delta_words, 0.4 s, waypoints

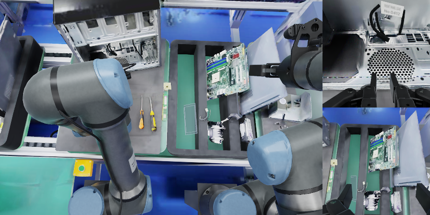R 299 551 300, -1 87 49, 100 1 0, 88. L -206 949 510, -15 63 76, 98 0 20, 21. Camera 994, 1 94 33, 100 -1 0

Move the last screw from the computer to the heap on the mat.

L right 86 down 10 away 126 tipaway 0 close 1
